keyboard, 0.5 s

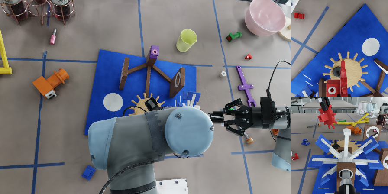R 410 718 205, -87 49 7, 8 -1 100, 29. L 167 615 165, 10 94 32, -63 -19 75, 10. Camera 850, 19 92 34, 98 -20 0

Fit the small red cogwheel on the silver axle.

R> x29 L> d33 f23 w32 k16 q36 l1 x10
